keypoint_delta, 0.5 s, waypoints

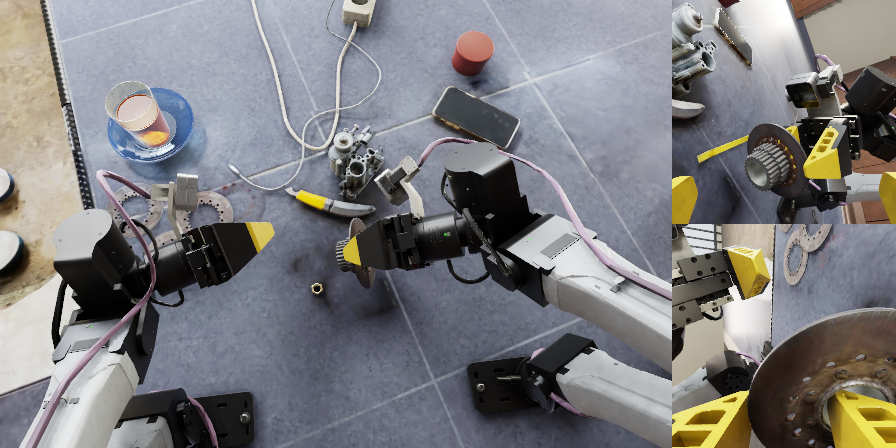R 29 558 138, -91 40 -9, 37 90 23, 38. L -97 525 157, 89 14 43, 27 -92 -27, 94. Camera 694, 0 95 30, 100 0 0

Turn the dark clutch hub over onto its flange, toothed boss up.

R515476501502446502459379489 L528507513500471441539473458
